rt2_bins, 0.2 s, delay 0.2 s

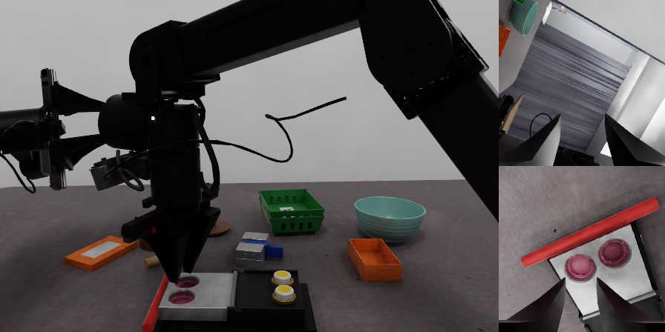R 258 52 67, 0 -1 -100, 86 -51 1, 27. L 394 156 226, 19 -98 7, 44 15 88, 38. Camera -224 4 307, 97 -7 -23, -7 -100 0

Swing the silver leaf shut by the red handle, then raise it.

0 124 131 128 131 123 101 177 128 128 128 128 128 128 146
